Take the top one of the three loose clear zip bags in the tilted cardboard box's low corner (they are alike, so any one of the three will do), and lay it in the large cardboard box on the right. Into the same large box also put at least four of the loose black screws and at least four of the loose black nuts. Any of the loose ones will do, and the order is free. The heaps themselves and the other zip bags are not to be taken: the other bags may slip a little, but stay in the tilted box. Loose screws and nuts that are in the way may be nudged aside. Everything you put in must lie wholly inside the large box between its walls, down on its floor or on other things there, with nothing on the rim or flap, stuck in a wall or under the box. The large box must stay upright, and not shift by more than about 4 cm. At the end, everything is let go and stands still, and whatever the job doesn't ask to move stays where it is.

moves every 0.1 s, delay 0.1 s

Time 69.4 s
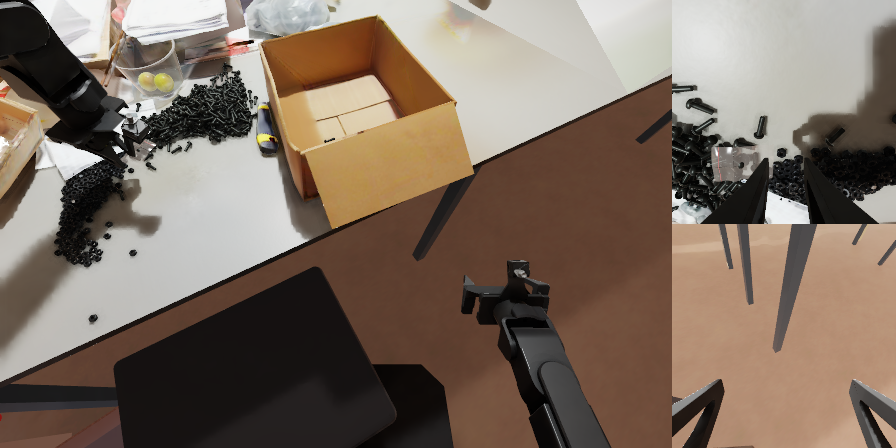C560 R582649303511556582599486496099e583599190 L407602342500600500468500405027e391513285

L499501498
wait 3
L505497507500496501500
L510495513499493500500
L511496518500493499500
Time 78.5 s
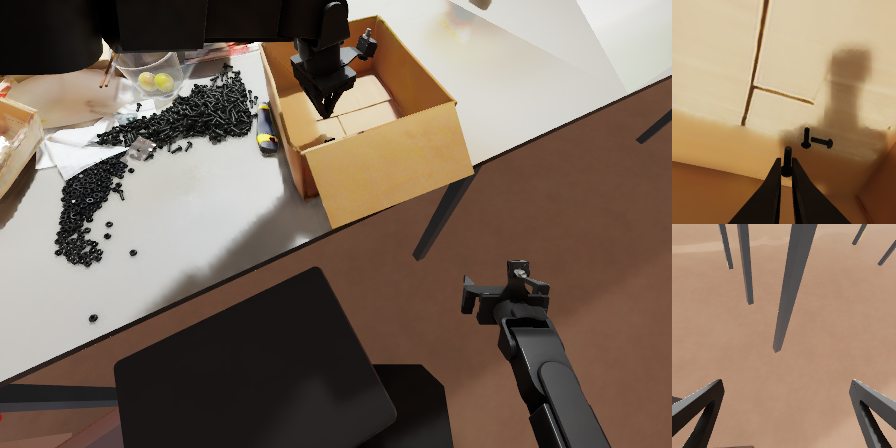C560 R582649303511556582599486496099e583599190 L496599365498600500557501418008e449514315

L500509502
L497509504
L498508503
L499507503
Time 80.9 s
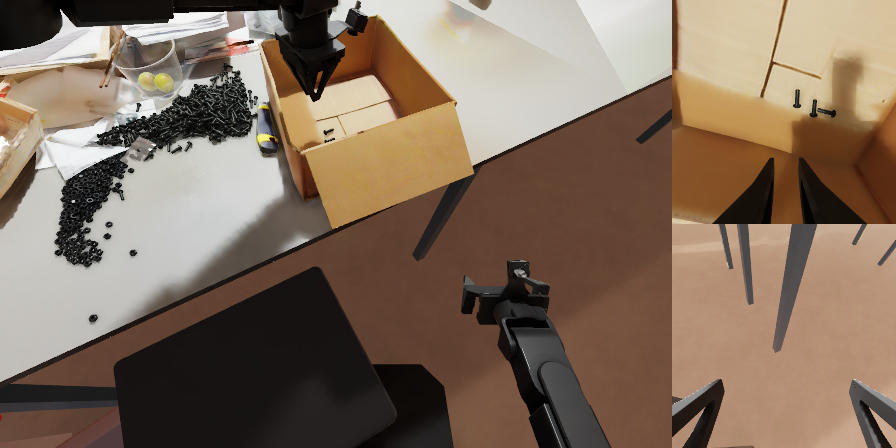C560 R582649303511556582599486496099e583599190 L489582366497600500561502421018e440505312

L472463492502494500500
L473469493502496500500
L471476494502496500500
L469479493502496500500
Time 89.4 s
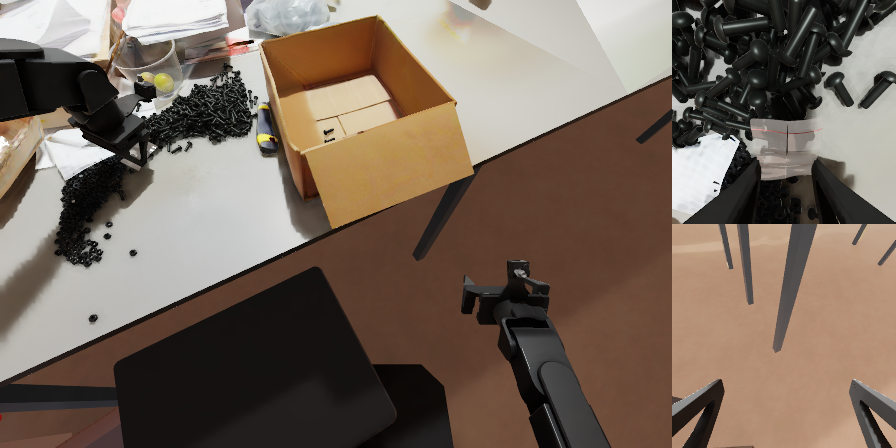C560 R582649303511556582599486496099e583599190 L403609350489599502590511457039e392517287

L497475506503499499500
L498485504
L498491502
L498491502
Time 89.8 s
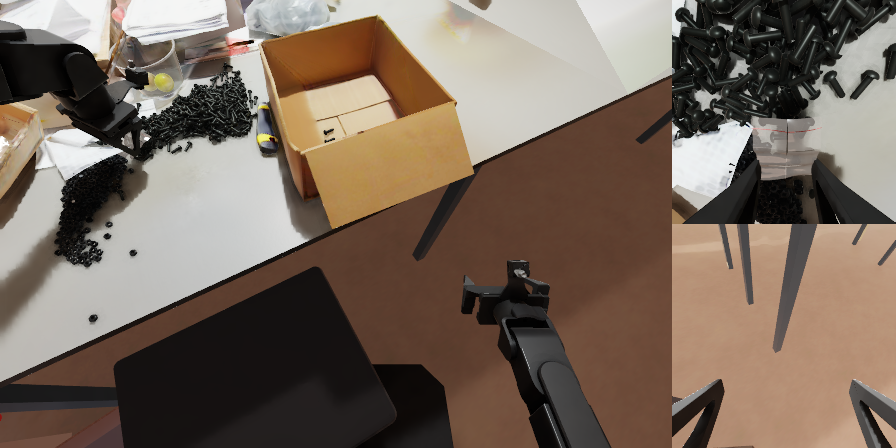C560 R582649303511556582599486496099e583599190 L403605351490599503590511458038e391515285

L497491503
L497491502
L497491503
L499494502
L501498501
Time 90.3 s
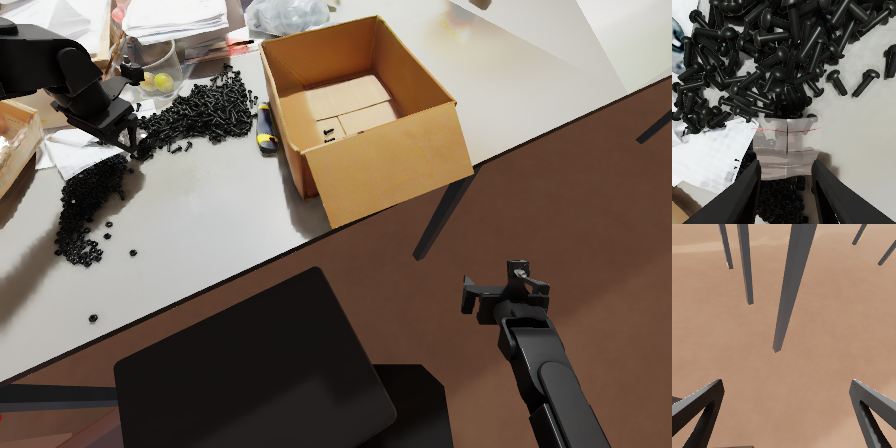C560 R582649303511556582599486496099e583599190 L402603352490599504590511459039e391514285

hold
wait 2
L505485501
L510471503
L518465507
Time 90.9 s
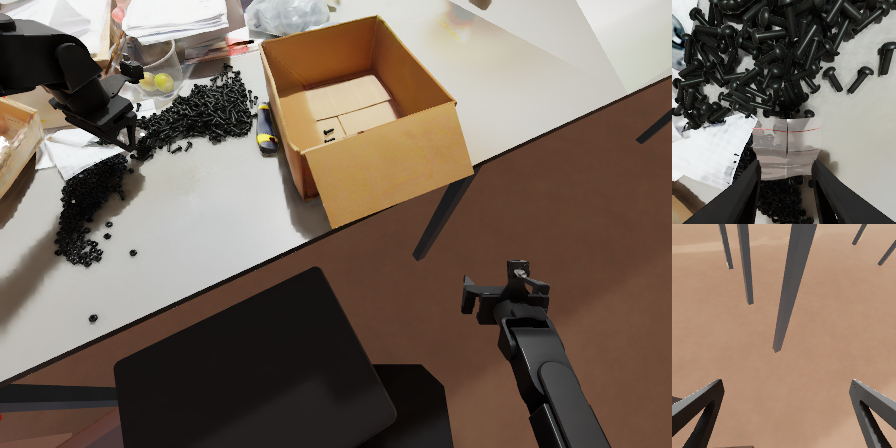C560 R582649303511556582599486496099e583599190 L404598352489599503591511459039e391512284

L523469507
L528477504
L531479506499501499500
L535479508
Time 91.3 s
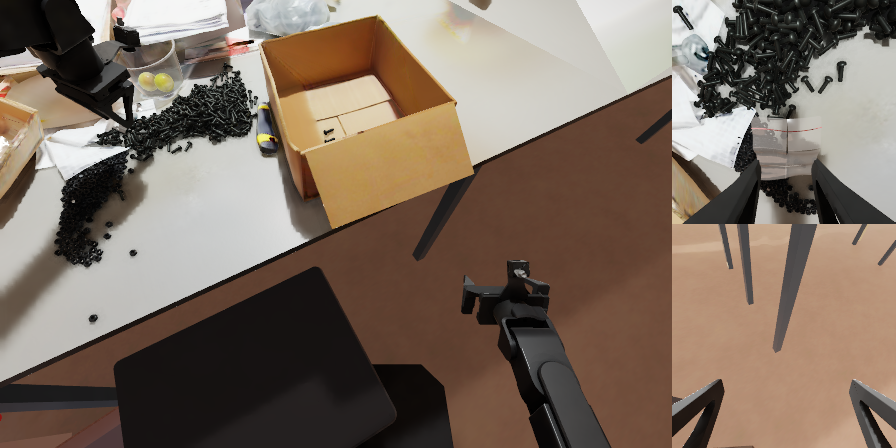C560 R582649303511556582599486496099e583599190 L410587353490599503592510462039e391507284

L539479511501503499500
L539481509500503498500
L538483508
L537484509
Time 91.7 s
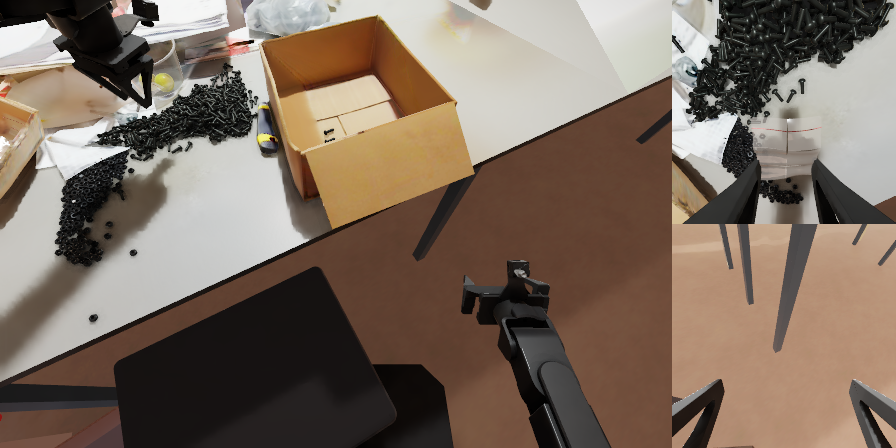C560 R582649303511556582599486496099e583599190 L423580356492600502592508462039e395504288

L539485508500502499500
L539486509e523485516
L538487509500502499500e525483517
L535488509
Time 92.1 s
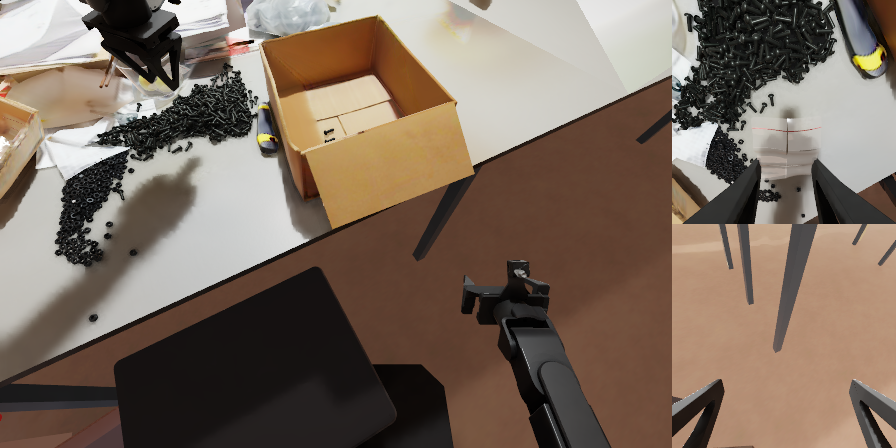C560 R582649303511556582599486496099e583599190 L435574359495600502593505462039e401501292

L535492507500501500500
L536495506
L536494508499501500500
L539493510e531489516
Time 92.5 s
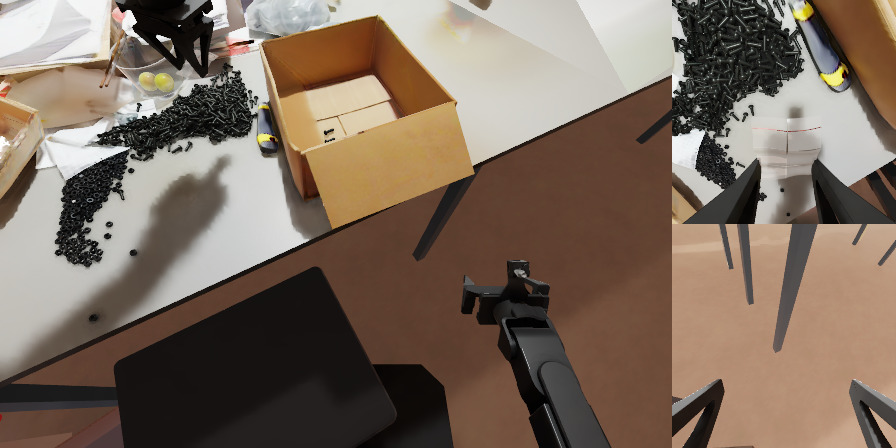C560 R582649303511556582599486496099e583599190 L450571360496600501592504461039e410497298

L537494512501500499500e533488516
L532495512
L532499511500499501500
L534504510
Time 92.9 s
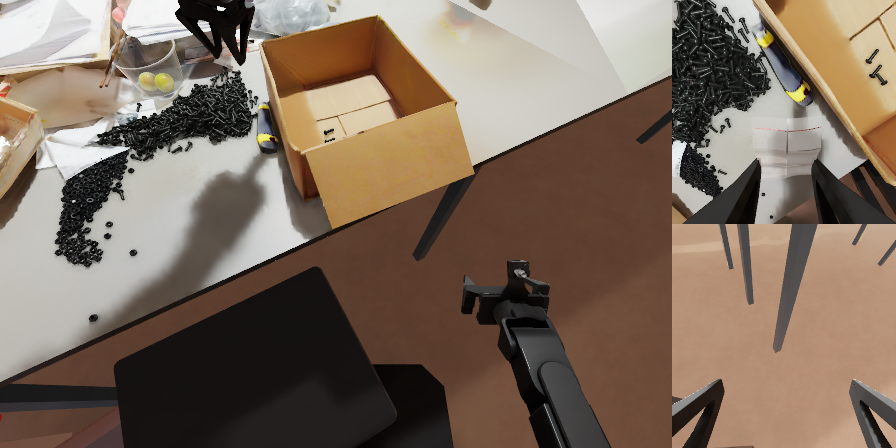C560 R582649303511556582599486496099e583599190 L463568363498600502592503462038e420495303

L535507510499500500500
L536511508
L535518507498499499500e535507514
L535524505e536510513
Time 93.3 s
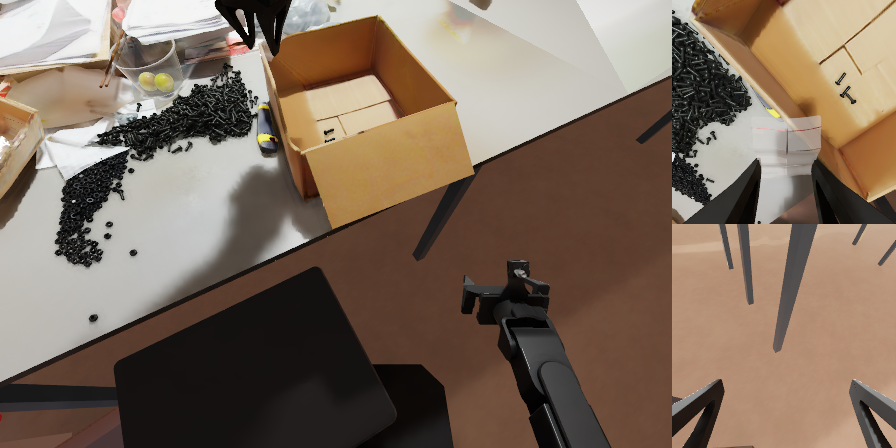C560 R582649303511556582599486496099e583599190 L476568367500600502592501462038e431495308

L529524508499499502500
L527529506
L526533505
L524536503
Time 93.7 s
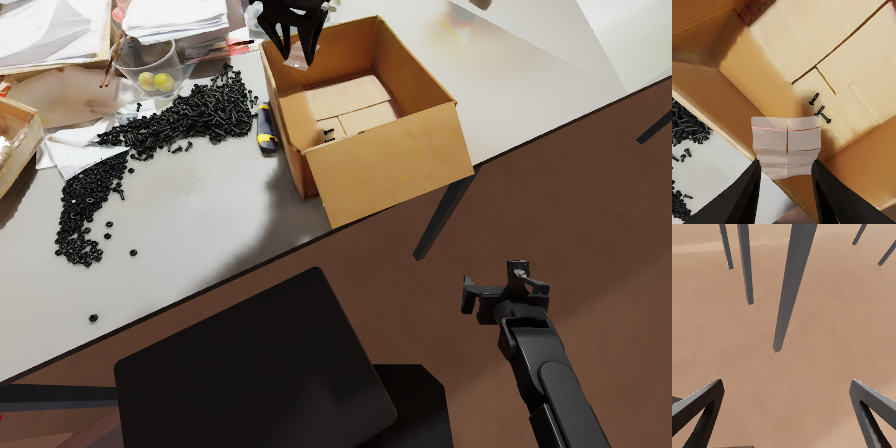C560 R582649303511556582599486496099e583599190 L489576370500600501593500463038e443500312

L522537503
L517539503
L514541502
L509540501
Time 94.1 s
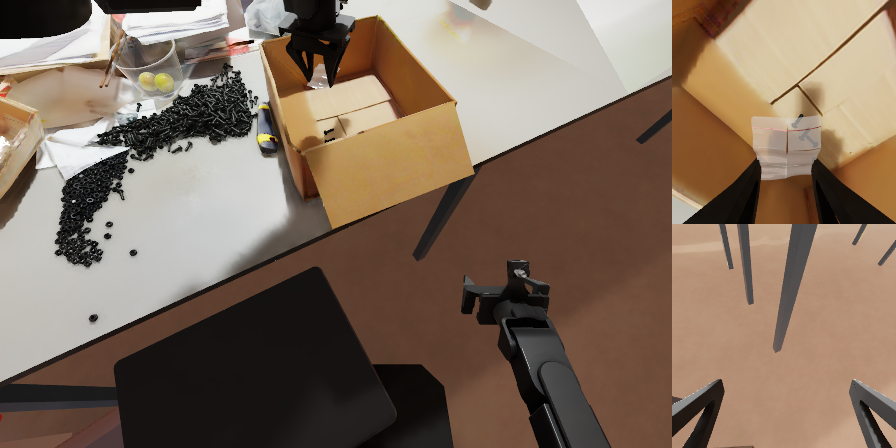C560 R582649303511556582599486496099e583599190 L496585371501600501593499463038e451507314

L506537499
L504531499
L502521499
L502519499
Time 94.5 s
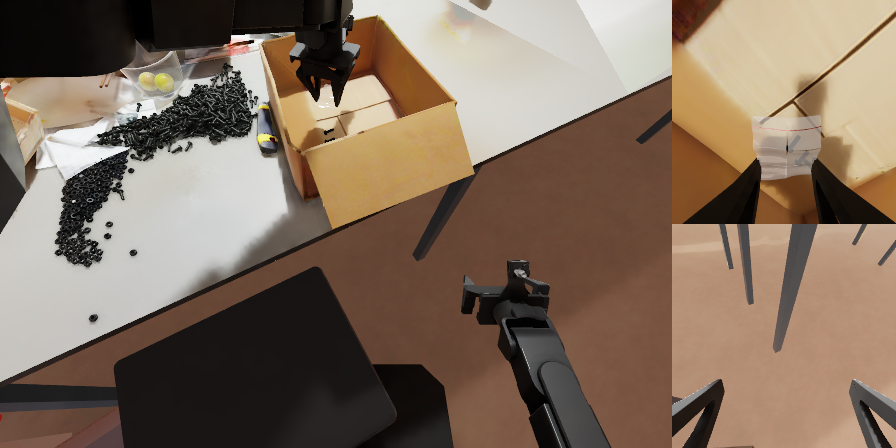C560 R582649303511556582599486496099e583599190 L498596372501600500593499463038e455514315

L502520499
L502522497
L503522495
L503519497
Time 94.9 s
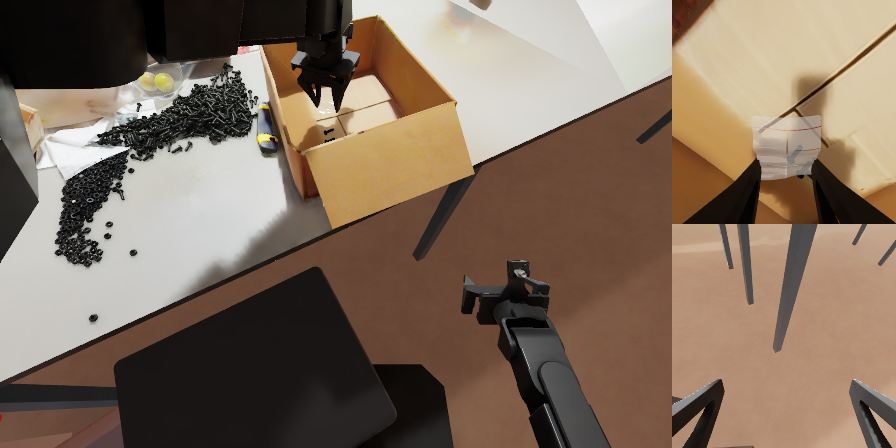C560 R582649303511556582599486496099e583599190 L498599372501600500593499464038e456516315

L502517497
L502518497
L502518497
L502516496499500501516
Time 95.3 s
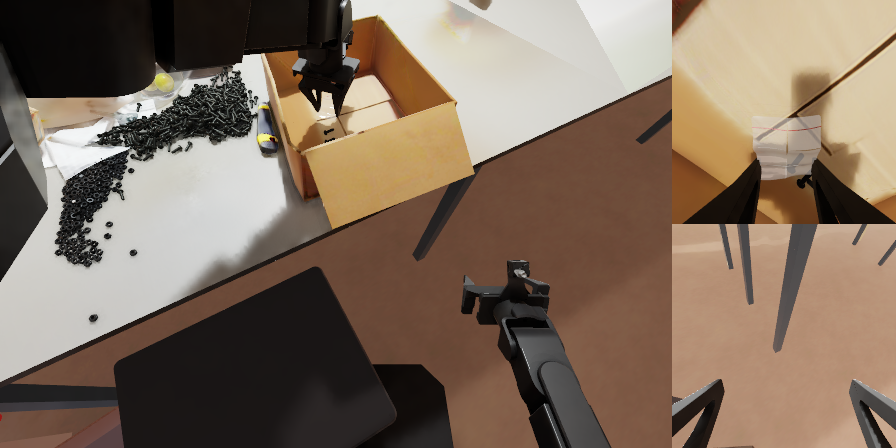C560 R582649303511556582599486496099e583599190 L498602373501600501593499464038e457518315

L503513496499501501516
L502510496499501501510
L501510497
L501510496
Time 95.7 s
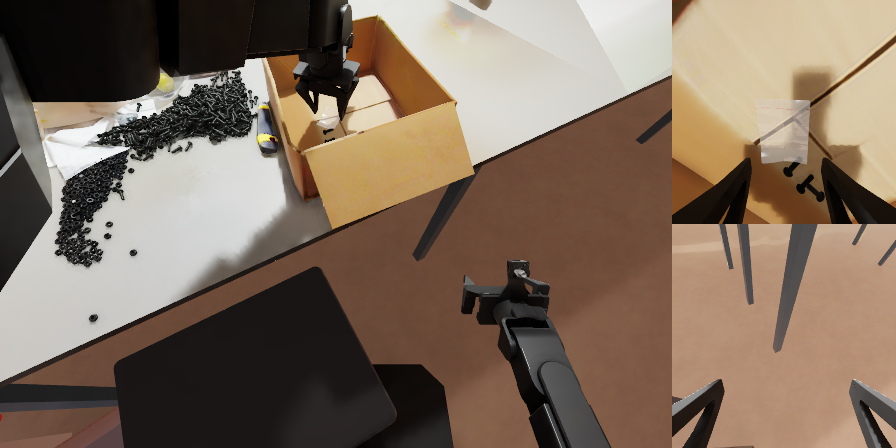C560 R582649303511556582599486496099e583599190 L498603372501600500593499463054e458519315

L501510496
L502508496
L502504498
hold
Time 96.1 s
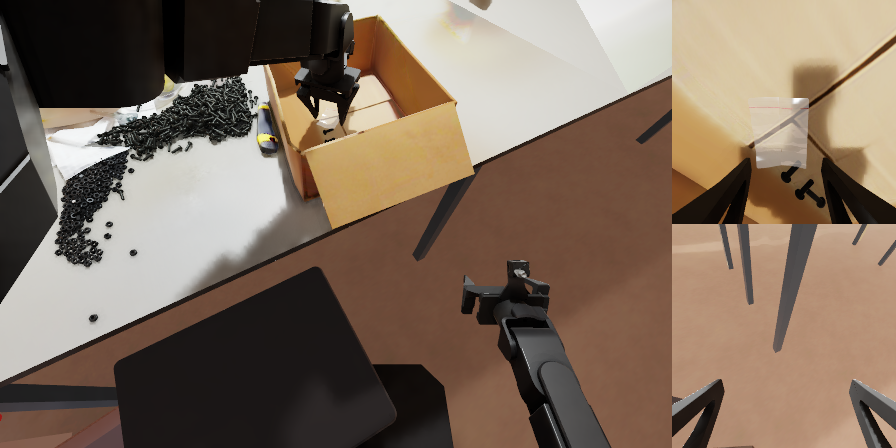C560 R582649303511556582599486496099e583599190 L499605371500600499593499463054e458520315

hold
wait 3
L498476499
L495452498
L489433497
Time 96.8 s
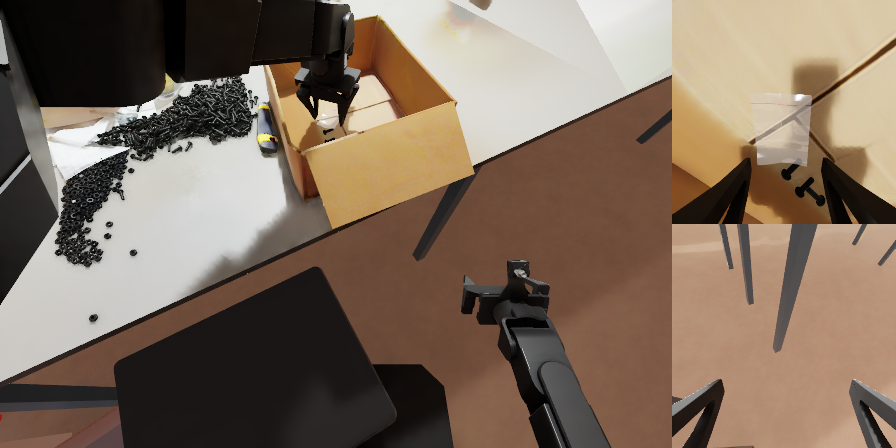C560 R582649303511556582599486496099e583599190 L499601369499600497593500463054e456516315

L477426500503500499500
L473445494502497498500
L478463489501496498500
L478473485499495499500
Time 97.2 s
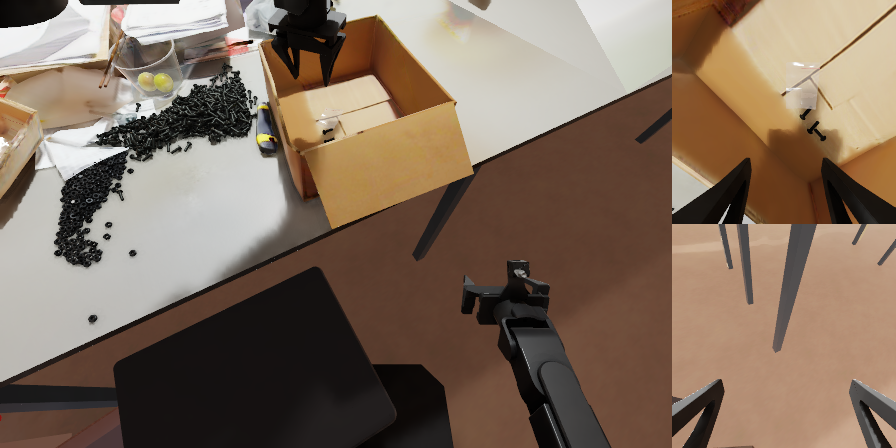C560 R582649303511556582599486496099e583599190 L490581369498600501594502467054e446503313

L475475486500493499500
L470473488501492498473
L468476487501492498474
L468481486501492498487
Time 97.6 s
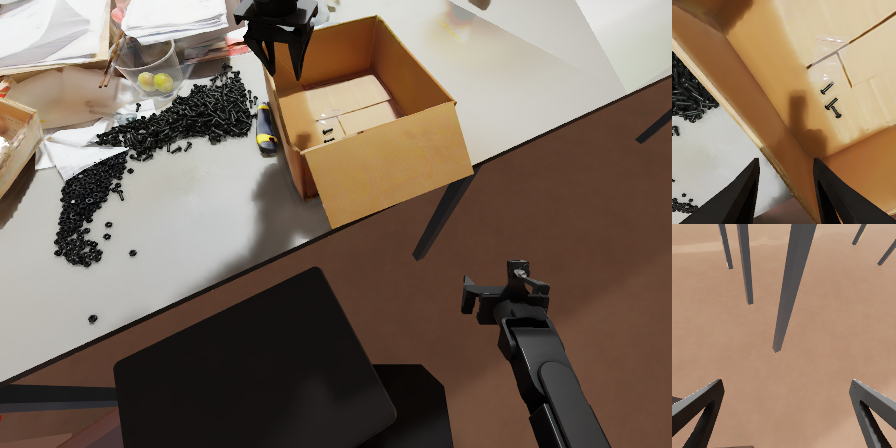C560 R582649303511556582599486496099e583599190 L478575363498600499598502481025e433498309

L470484485501493498500
L470487485501492499500
L470488485501492499500
L470491485501493498500e465500483
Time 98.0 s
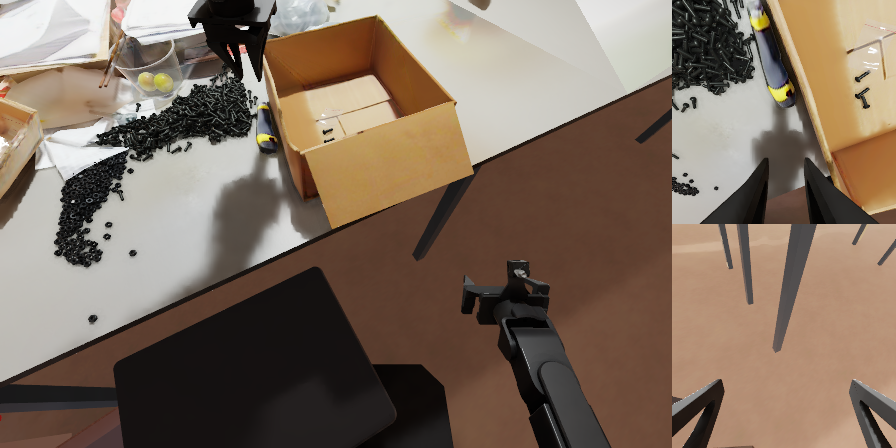C560 R582649303511556582599486496099e583599190 L466573358498600499600502493027e421496304

L468492485501492498500e464502482
L468497484500491497500
L469503481499492498500
L469506481499491498500
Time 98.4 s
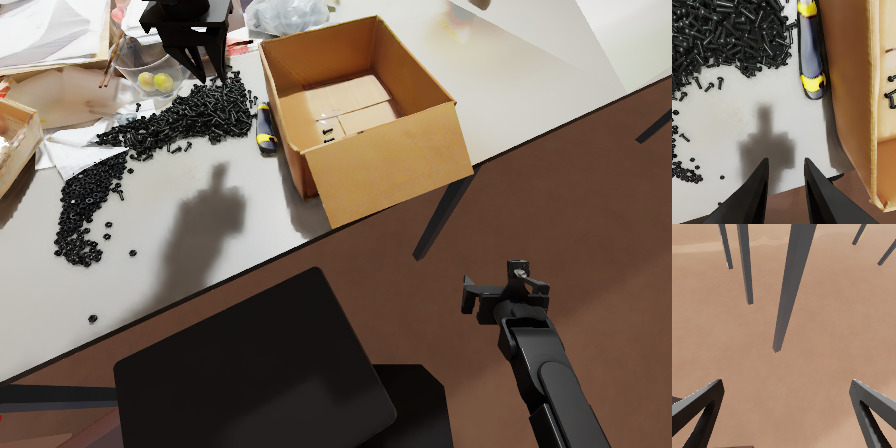C560 R582649303511556582599486496099e583599190 L452572354498600501600502506027e410496298

L468507481499491499500
L468509481499491499500
L469509481499491498500e470514479
L469511480499491498500e470517478
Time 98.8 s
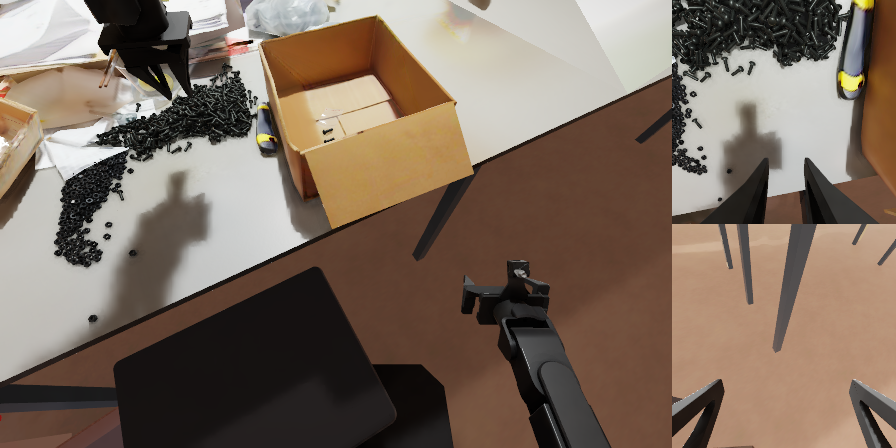C560 R582649303511556582599486496099e583599190 L441575349498600501598502519027e402498292

L470512481499491497500
L472510483500491498500
L472509484501491498500
L472512483499492498500
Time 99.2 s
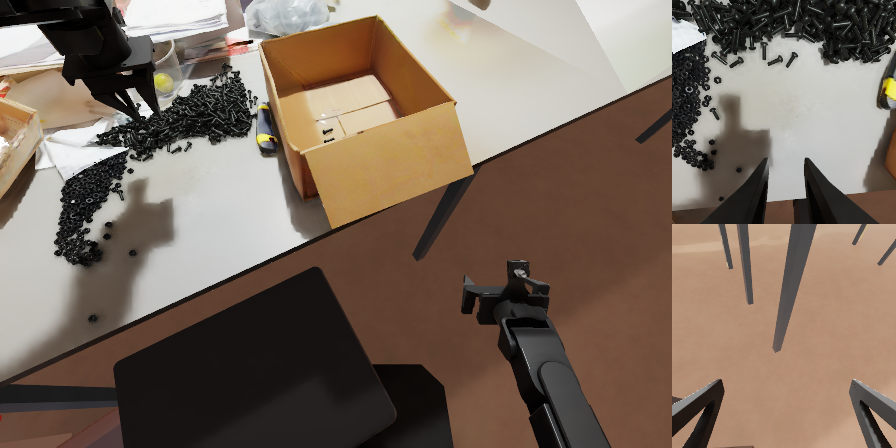C560 R582649303511556582599486496099e583599190 L428580343498600501595501532027e393504285

L471513482499491499500
L471513484500490499500
L472513484500490498500e481516478
L472515484500493498500e482517477
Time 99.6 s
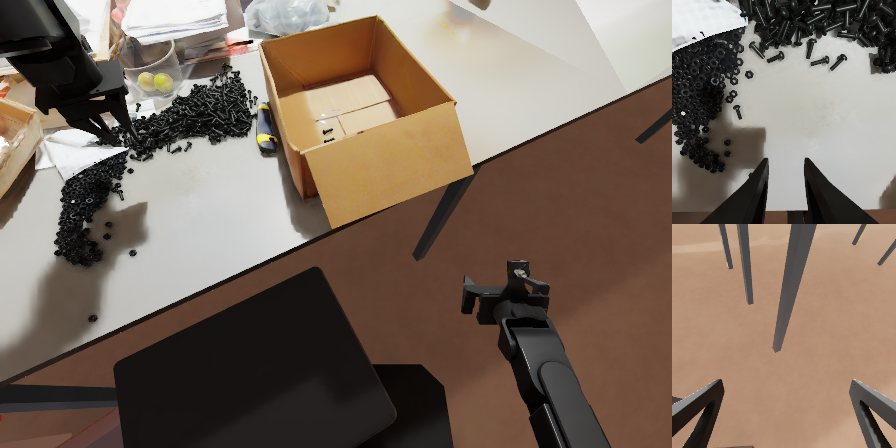C560 R582649303511556582599486496099e583599190 L417586338498600501590502543027e387508279

L473517484500495498500
L473517486500496499500
L477515490
L480512492
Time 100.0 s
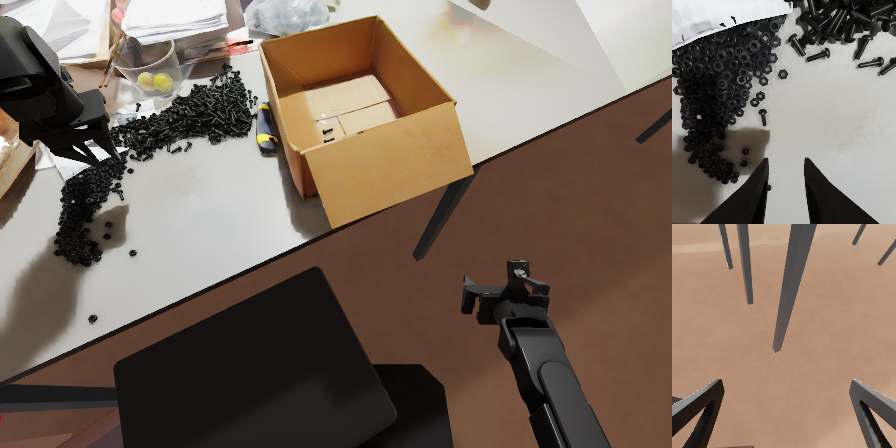C560 R582649303511556582599486496099e583599190 L408594333499600500588501547027e382513273

L486511495
L491511497
L495511497
L497508498
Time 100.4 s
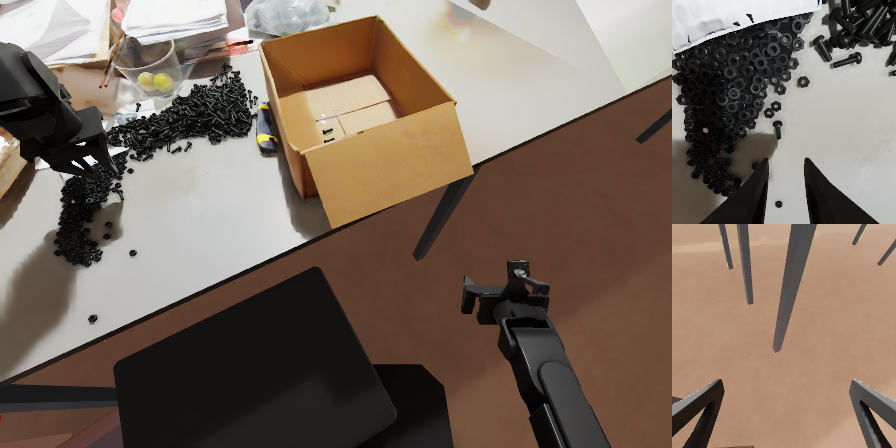C560 R582649303511556582599486496099e583599190 L404601331498600500588501548027e381515271

L498505500
L498504500
L498504500
L499505500
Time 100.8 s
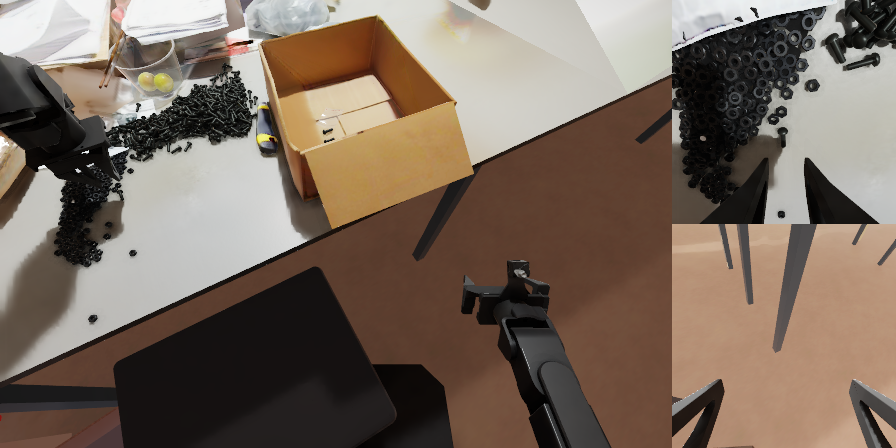C560 R582649303511556582599486496099e583599190 L403603331498600500588501548027e381517271

L500505501
L501502501
L502499501
L503497502
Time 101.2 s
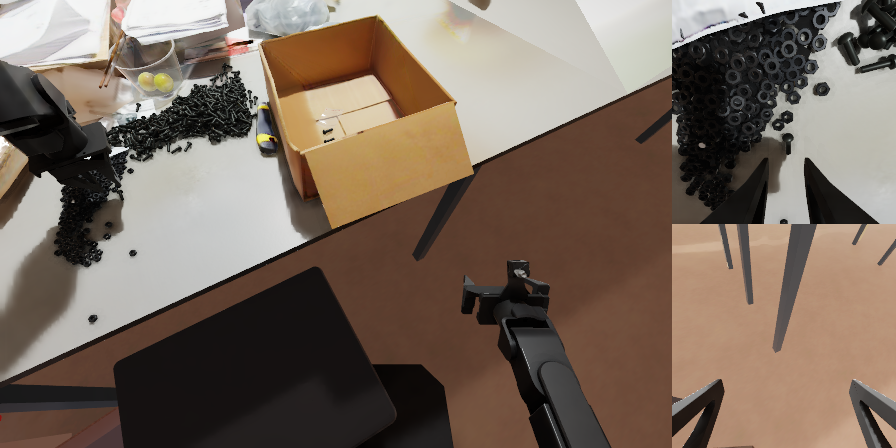C560 R582649303511556582599486496099e583599190 L402606330498600500587502549027e381518271

L503497502
L503497502
L503497502
L501498501
hold
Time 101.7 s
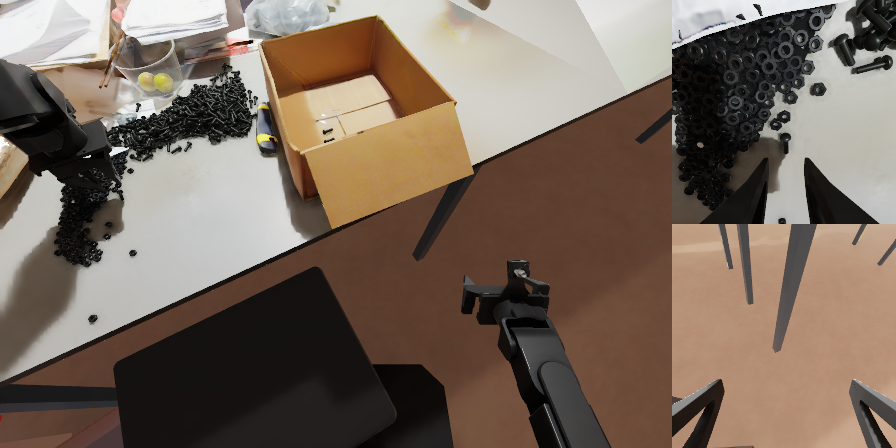C560 R582649303511556582599486496099e583599190 L402605331499600500587501549027e381518271

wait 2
L500503500
L500506499
L499508498
L500508499
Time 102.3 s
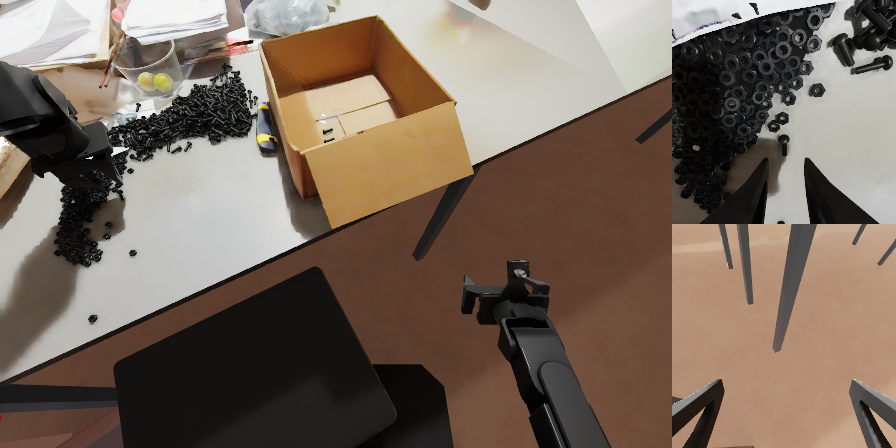C560 R582649303511556582599486496099e583599190 L403606331499600501587500549027e381519271

L500507500
L500505500
L499504500
L499502501
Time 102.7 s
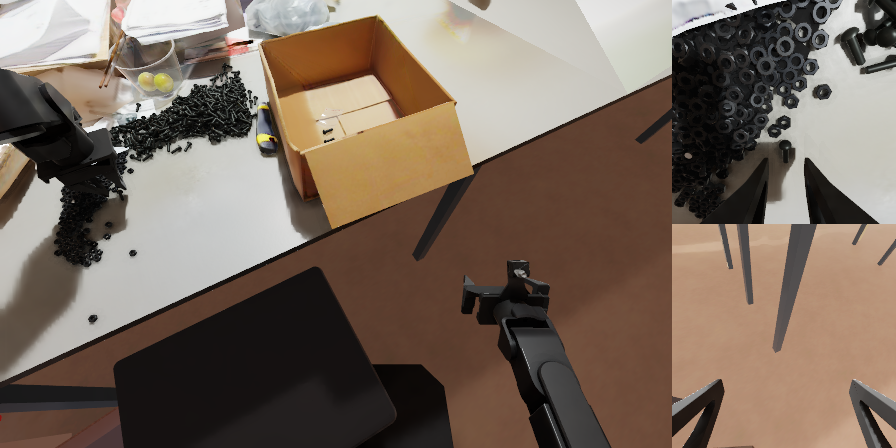C560 R582649303511556582599486496099e583599190 L403609330499600500587500549027e381520272

hold
hold
hold
L501503500
L500506500
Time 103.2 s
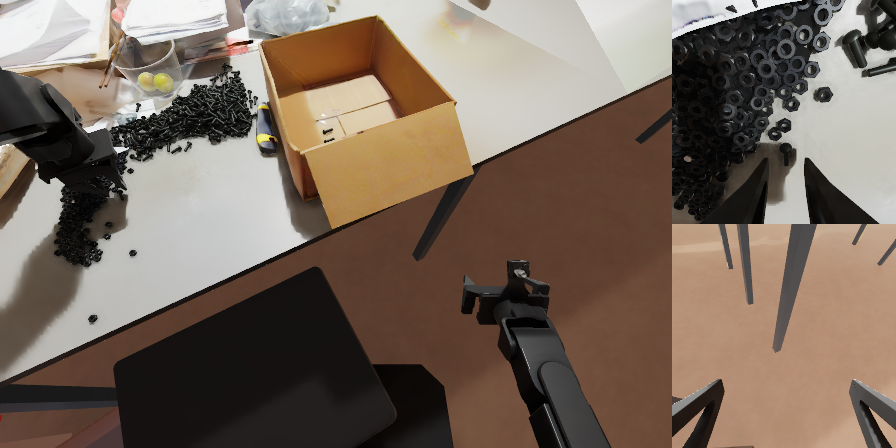C560 R582649303511556582599486496099e583599190 L402609331499600501587500549027e381520272

L500508499
L499505499
L499503500
L500502501
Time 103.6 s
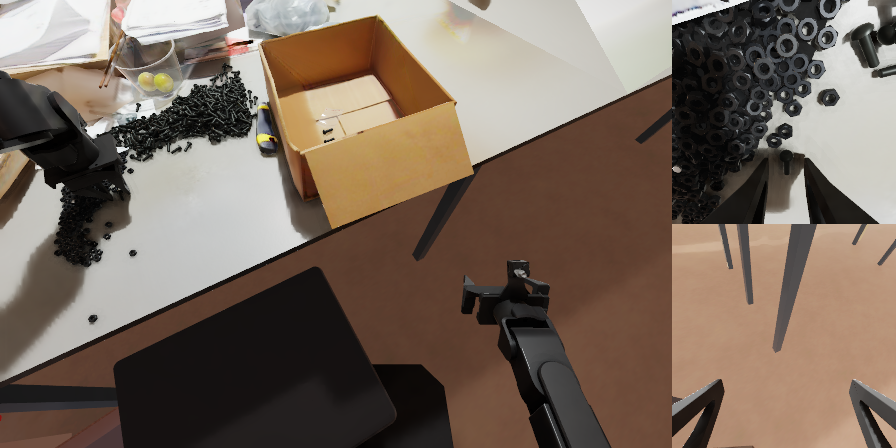C560 R582649303511556582599486496099e583599190 L402612330499600500587500549027e381521272

hold
hold
L499499500500500500474
L499499500500500500474
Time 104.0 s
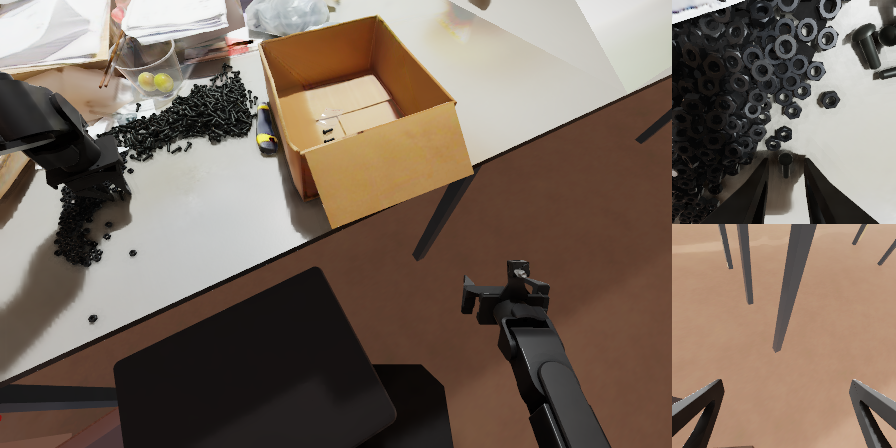C560 R582649303511556582599486496099e583599190 L403612330499600500587500549012e382522272

L499499501500500500489
L499499501500500500492
L499499501500500500492
L500499500500500500492
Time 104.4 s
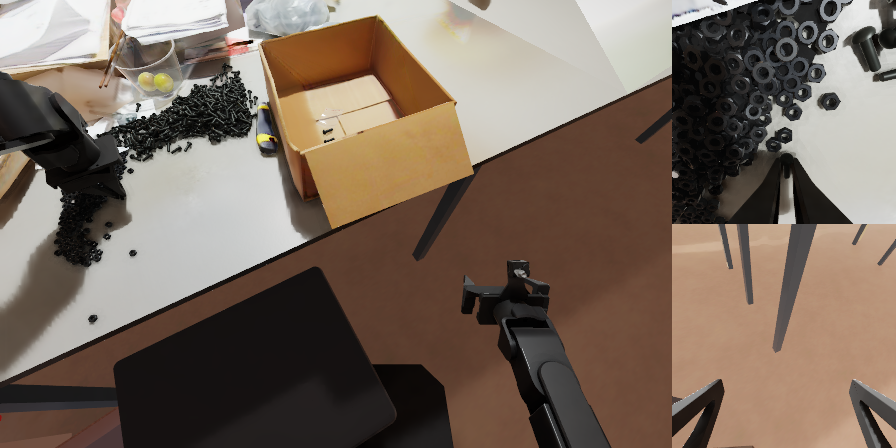C560 R582649303511556582599486496099e583599190 L402612331499600500587500549009e382521272

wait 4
L505485502
L510472503
L522461511
L529458513503503500492
L534465513502505499492
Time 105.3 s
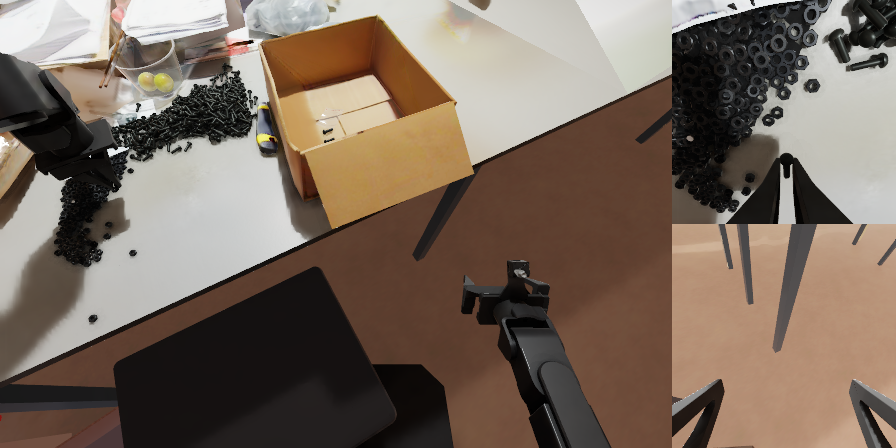C560 R582649303511556582599486496099e583599190 L406603331499600498585502552009e382518273

L535470512502507499492e508493512
L532473512502507500492e509494512
L534474511502506498492
L534474513502507500492
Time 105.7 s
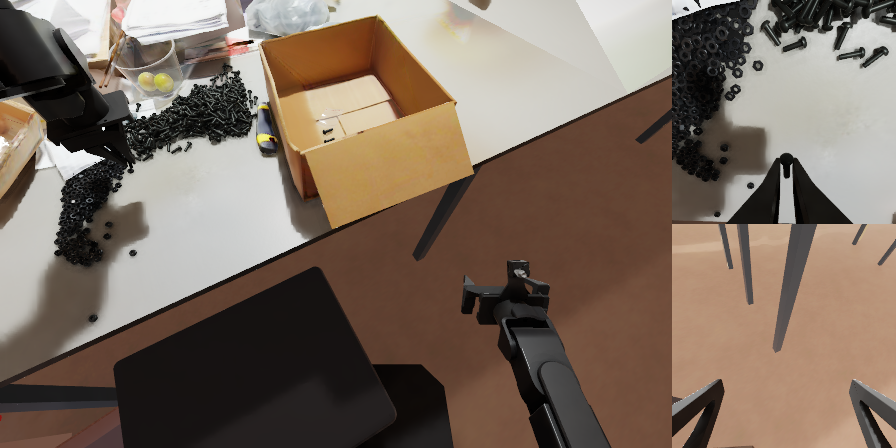C560 R582649303511556582599486496099e583599190 L417594335499600498588501547009e385515278

L533473514502507500492
L532476512502506500492
L530480510501506500492
L531481509501506500492
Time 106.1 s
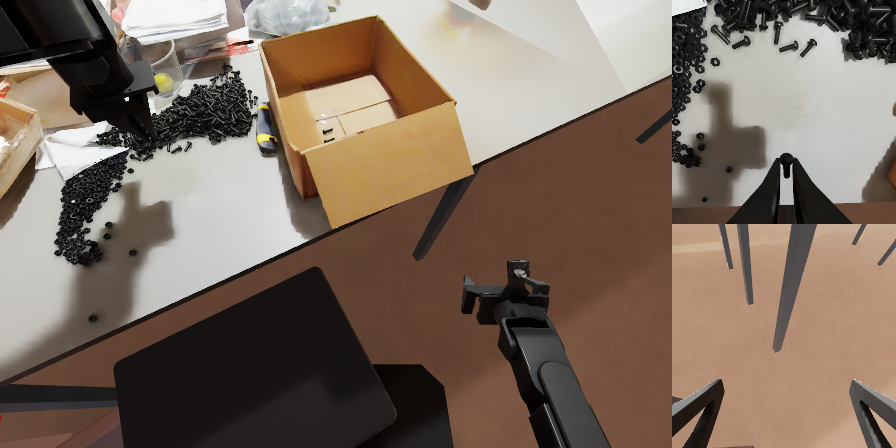C560 R582649303511556582599486496099e583599190 L431585340501600499592500540009e392511286

L531480511502506501492
L531481511501506500492
L531482511501505500492
L530484512501504501492
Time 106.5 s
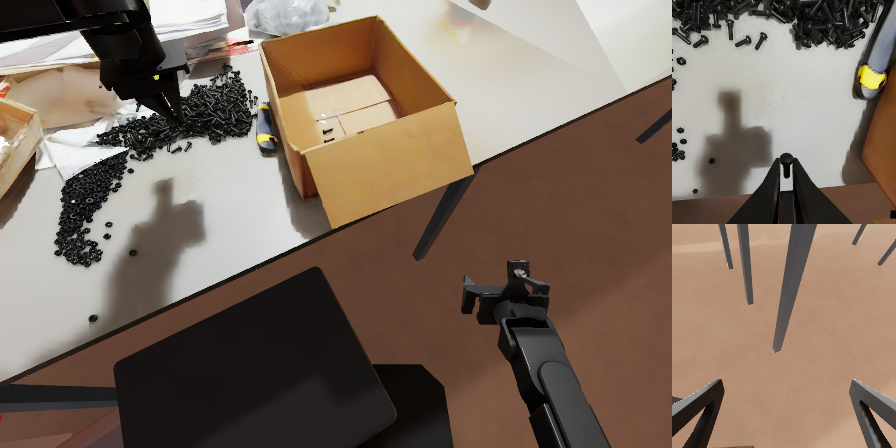C560 R582649303511556582599486496099e583599190 L443580343501600499594500533009e398509292

L529484513501504501492
L529485513502504500492
L528486513502504500492
L530487513501504500492
